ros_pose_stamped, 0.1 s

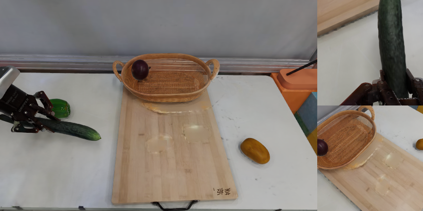R 341 251 113, 22 -46 -86, -97 -12 -19, 33. Camera 97 -188 629, 63 24 -74, 36 -93 1
pose: {position: {x: 0.3414, y: 0.2514, z: 0.1126}, orientation: {x: 0.708, y: -0.655, z: 0.247, w: 0.095}}
gripper: {position: 0.0330}

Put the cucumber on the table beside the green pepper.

pose: {position: {x: 0.3257, y: 0.2637, z: 0.0946}, orientation: {x: 0.707, y: -0.657, z: 0.246, w: 0.090}}
gripper: {position: 0.0000}
